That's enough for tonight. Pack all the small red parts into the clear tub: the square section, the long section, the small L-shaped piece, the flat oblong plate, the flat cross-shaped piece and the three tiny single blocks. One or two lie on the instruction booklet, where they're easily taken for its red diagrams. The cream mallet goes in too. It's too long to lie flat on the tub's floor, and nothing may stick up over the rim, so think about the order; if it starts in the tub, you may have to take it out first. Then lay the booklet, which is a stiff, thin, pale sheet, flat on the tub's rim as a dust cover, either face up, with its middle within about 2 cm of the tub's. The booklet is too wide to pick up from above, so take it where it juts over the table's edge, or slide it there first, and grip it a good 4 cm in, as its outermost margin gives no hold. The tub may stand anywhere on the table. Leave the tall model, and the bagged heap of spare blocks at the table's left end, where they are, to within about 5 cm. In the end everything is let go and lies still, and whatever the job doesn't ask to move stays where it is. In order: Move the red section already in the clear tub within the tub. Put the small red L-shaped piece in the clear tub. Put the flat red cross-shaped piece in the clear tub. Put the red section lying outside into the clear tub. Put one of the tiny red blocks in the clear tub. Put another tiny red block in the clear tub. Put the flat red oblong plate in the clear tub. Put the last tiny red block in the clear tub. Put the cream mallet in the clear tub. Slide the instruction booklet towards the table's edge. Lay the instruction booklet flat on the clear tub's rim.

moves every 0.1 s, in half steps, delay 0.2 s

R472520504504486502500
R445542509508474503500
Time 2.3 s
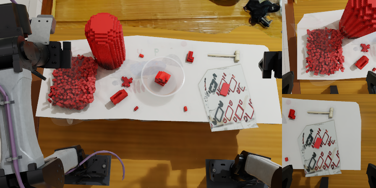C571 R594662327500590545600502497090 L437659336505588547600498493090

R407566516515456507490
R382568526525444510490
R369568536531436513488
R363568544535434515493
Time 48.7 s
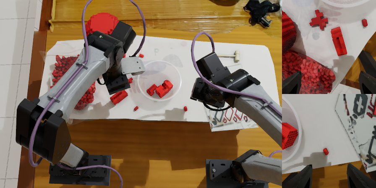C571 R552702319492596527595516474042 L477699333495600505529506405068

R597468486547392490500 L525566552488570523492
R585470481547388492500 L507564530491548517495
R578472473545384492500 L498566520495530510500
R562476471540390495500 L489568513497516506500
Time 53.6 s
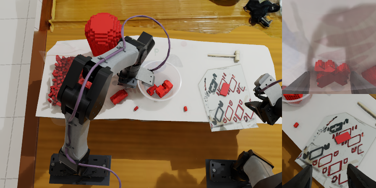C571 R586693312456577546574502567042 L484731345482598501483498402049

L496506498
L498504498
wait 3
L500502500500500500460
L500502500500500500460
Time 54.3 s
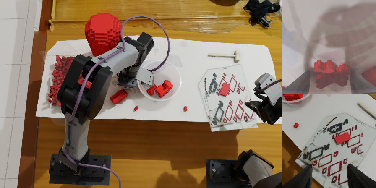C571 R586693313456577546574502567042 L483732345482598501483498401049

L500500500500500500463
L500500500500500500463
L500500500500500500463
L500466498
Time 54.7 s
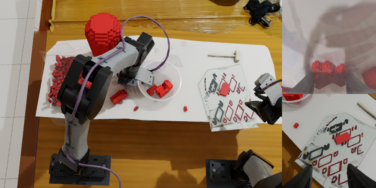C571 R586693313456577546574502567042 L483732345482598501483498401038

L500432498
L502394500
L506362505
L518356504
L528364496
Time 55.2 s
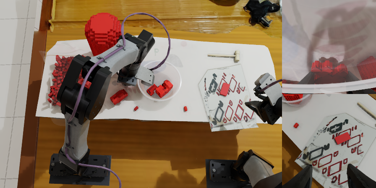C571 R586693313456577546574502567042 L483726345481598499483496402038

L529404487498488500490
L529434481496474500490
L526464478494460503490
L527484482494450503490
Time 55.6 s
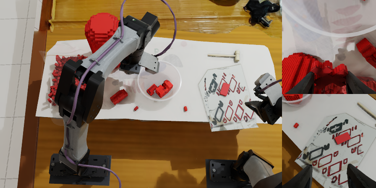C571 R586693313456577546574502567042 L487709349483598504485501401038

L531494483494446503490
L537492487496444500490
L543492488498444498490
L545494488498444496490
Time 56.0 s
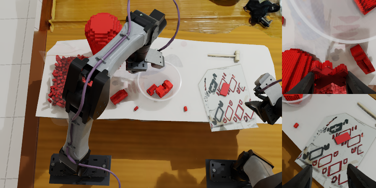C571 R586693313456577546574502567042 L491707349480598499505500400038

L549500486498442498490
L551504488498442498490
L553508487498442498490
L553510487498442498490
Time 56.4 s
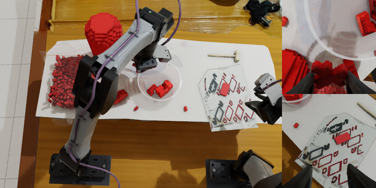C571 R586693313456577546574502567042 L497709349481598494530500404038

L551508488498442498490
L549508488498442498490
L547508488498442498490
L545506486498442498490
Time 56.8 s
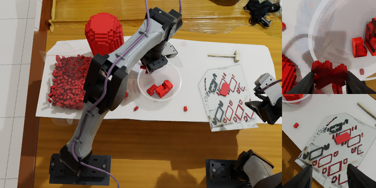C571 R586693313456577546574502567042 L504712350484598490553501415038

L543506488498442498490
L541506486498442498490
L539506489498444500490
L539506487498446500490
